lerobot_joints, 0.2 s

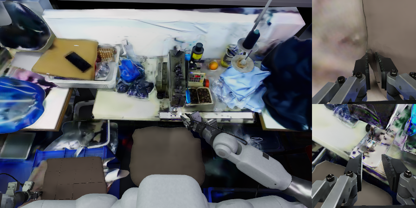R joints 24 10 -53 137 107 -32 29, 461 -113 201, 68 43 -59, 54 -84 0, 30. L joints 62 23 57 -83 -99 -7 30, 69 709 -103, 18 1 -98, 7 -100 0, 10. Camera 55 37 1089, 47 0 -88, 3 -100 1
{"right_j1.pos": 23.6, "right_j2.pos": 10.3, "right_j3.pos": -53.3, "right_j4.pos": 136.7, "right_j5.pos": 107.0, "right_j6.pos": -32.5, "right_j7.pos": 29.4, "right_grip.pos": 30, "left_j1.pos": 61.8, "left_j2.pos": 22.6, "left_j3.pos": 57.1, "left_j4.pos": -83.5, "left_j5.pos": -99.1, "left_j6.pos": -6.8, "left_j7.pos": 29.9, "left_grip.pos": 10}

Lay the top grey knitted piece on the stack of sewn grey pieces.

{"right_j1.pos": 23.6, "right_j2.pos": 10.3, "right_j3.pos": -53.3, "right_j4.pos": 136.7, "right_j5.pos": 107.0, "right_j6.pos": -32.5, "right_j7.pos": 29.4, "right_grip.pos": 30, "left_j1.pos": 61.8, "left_j2.pos": 22.6, "left_j3.pos": 57.1, "left_j4.pos": -83.5, "left_j5.pos": -99.1, "left_j6.pos": -6.8, "left_j7.pos": 29.9, "left_grip.pos": 40}
